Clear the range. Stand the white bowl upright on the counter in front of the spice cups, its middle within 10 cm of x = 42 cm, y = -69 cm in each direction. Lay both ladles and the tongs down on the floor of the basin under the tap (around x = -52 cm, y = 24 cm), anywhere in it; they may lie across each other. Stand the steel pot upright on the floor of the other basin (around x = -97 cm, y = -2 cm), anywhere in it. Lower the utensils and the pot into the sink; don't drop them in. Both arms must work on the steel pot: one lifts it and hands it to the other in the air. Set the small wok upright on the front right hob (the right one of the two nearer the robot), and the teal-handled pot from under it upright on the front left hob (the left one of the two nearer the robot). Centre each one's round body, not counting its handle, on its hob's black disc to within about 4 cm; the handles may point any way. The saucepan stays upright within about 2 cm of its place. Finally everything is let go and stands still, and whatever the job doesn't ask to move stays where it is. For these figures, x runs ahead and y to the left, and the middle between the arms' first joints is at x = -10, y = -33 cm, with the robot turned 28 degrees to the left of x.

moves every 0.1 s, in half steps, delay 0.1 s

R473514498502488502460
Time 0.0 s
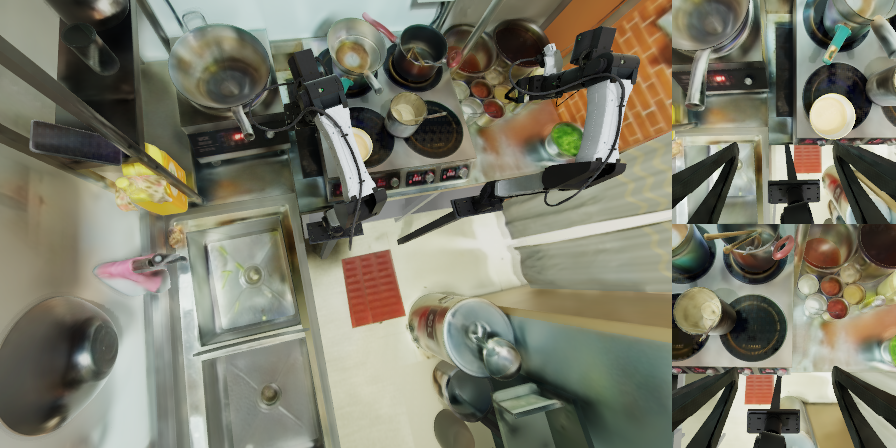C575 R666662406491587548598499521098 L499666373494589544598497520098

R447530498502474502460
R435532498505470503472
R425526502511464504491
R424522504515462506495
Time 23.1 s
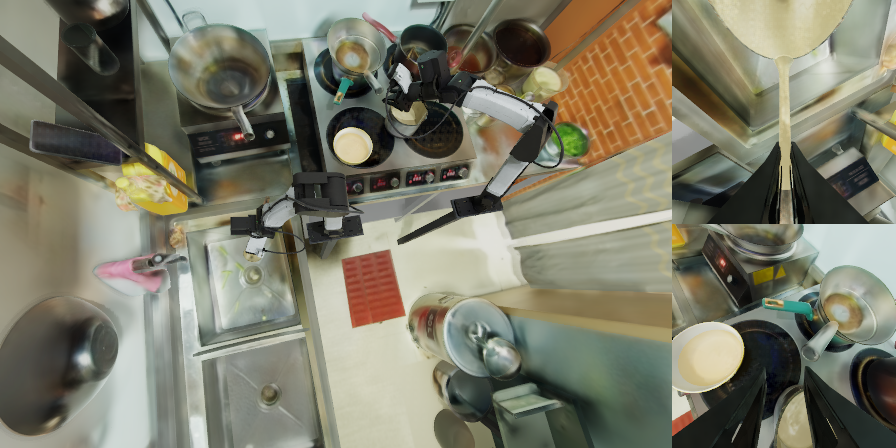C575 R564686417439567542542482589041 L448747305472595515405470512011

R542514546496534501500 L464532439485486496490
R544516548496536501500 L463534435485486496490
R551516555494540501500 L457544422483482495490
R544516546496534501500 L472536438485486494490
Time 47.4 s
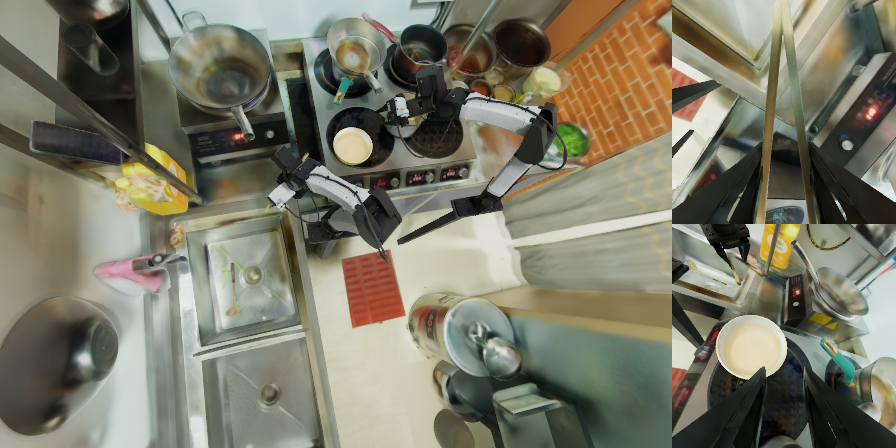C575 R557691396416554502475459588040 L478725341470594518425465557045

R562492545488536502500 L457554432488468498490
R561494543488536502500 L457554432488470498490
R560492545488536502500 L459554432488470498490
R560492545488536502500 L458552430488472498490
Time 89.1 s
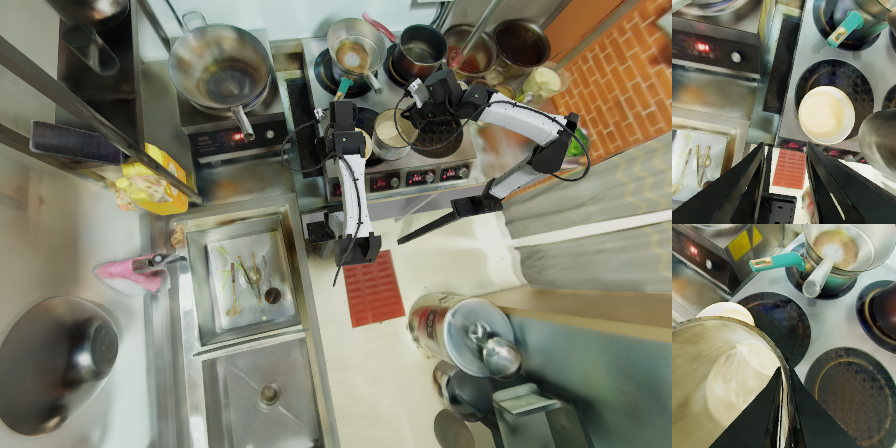C575 R576688399455578543564495577008 L514685365488585551592491537043

R407446464505478519493 L539428528516532512500
R410444468505480519493 L537430527516532510500
R431446476503486520493 L525444520515522508500
R441446485503490520493 L523448519515520506500
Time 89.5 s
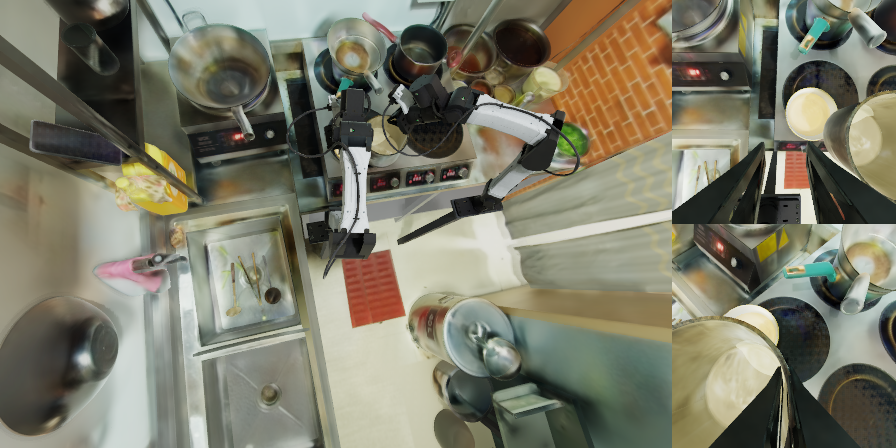C575 R563688393450578537554495584008 L520678369493584554598494521043

R446446494503492518493 L523452517513518506500
R445444499503494520493 L523448519515518506500
R447446496503494520493 L521450517515516504500
R456448493503494518493 L516454514514512502500
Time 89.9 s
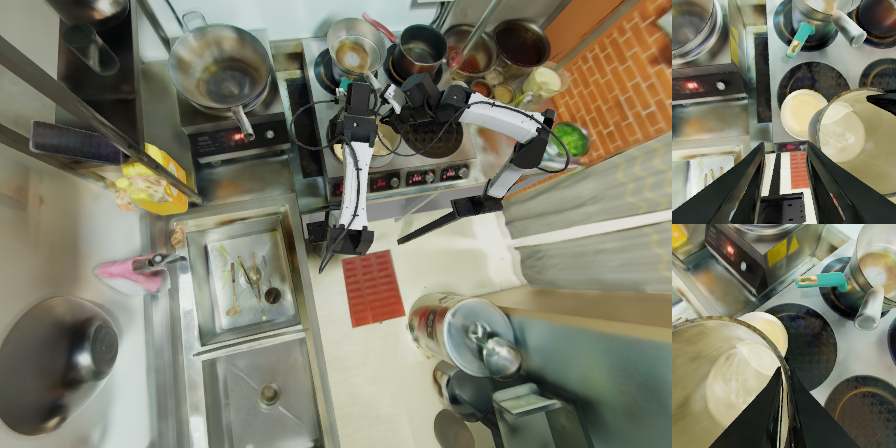C575 R556687392448578535550495586008 L524674371496583556599497511043

R461448494503496518493 L514458512514510502500
R463446494503496518493 L514460512514510502500
R465446495501496518493 L514460512514510502500
R465448493501496518493 L514458512514510502500
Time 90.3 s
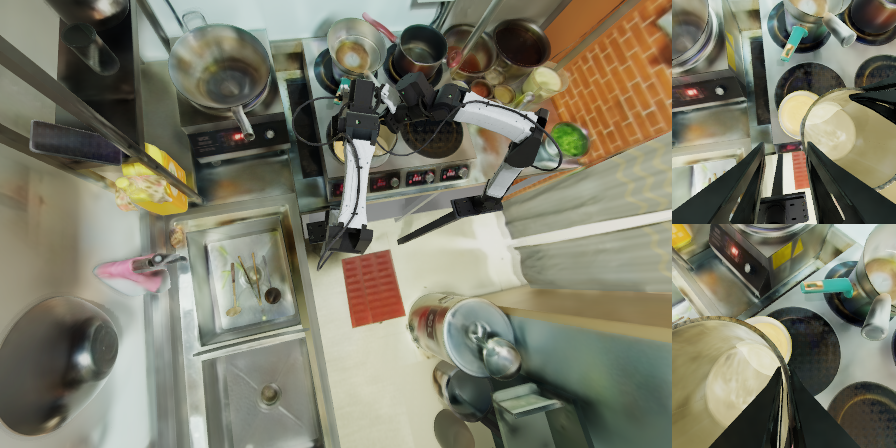C575 R553687392448578534549495587008 L525672372497583556600498508043

R467448493501498520493 L514458512514508500500
R473450494501498520493 L510462511514506500500
R477450494501498518493 L507466509514504500500
R479448495503500520493 L505468507514504498500
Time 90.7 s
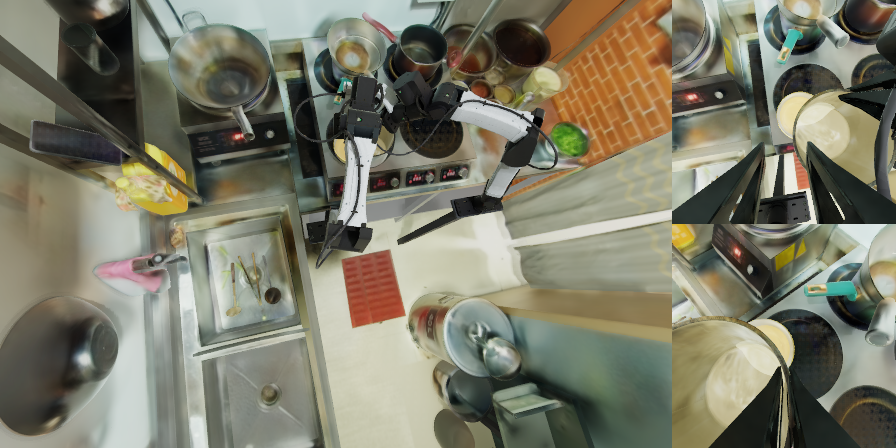C575 R552687392447578532547496588008 L526671372498583556600499505043

R479448495503500520493 L505468507514504498500
R479448495503500520493 L505468507514502498500
R479448497503500520493 L505468507514502498500
R482448499503500520493 L505470507514502498500
